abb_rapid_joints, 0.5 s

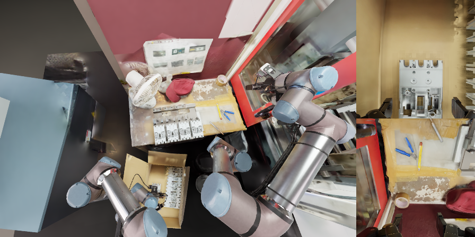R joints 45 -126 110 -96 -70 -42, 381 -516 415, 48 0 -87, -1 100 -1, 54. L joints -47 -33 142 -199 -90 59, -147 125 -245, 0 0 -100, -25 -97 0, 88. Camera 76 -3 974, 31 -14 -94, -17 -98 8
T_ROB_R: MoveAbsJ [44.7,-125.6,110.1,-95.5,-70.1,-42.0], vmax, fine, tool0;
T_ROB_R: g_MoveTo 54.2;
T_ROB_L: MoveAbsJ [-46.7,-32.5,141.5,-198.9,-89.5,58.5], vmax, fine, tool0;
T_ROB_L: g_MoveTo 87.6;

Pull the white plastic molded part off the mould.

T_ROB_L: MoveAbsJ [-46.7,-33.9,142.1,-198.0,-89.5,58.5], vmax, fine, tool0;
